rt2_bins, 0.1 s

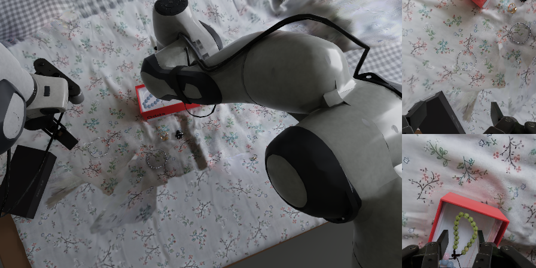R 599 26 53, 0 0 -100, -85 -52 0, 45. L 404 307 194, 0 0 -100, -65 -76 0, 88. Camera 114 -20 912, 36 -1 -93, -3 -100 0

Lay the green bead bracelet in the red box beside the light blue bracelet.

0 128 128 140 129 127 128 92 128 128 128 128 128 128 0
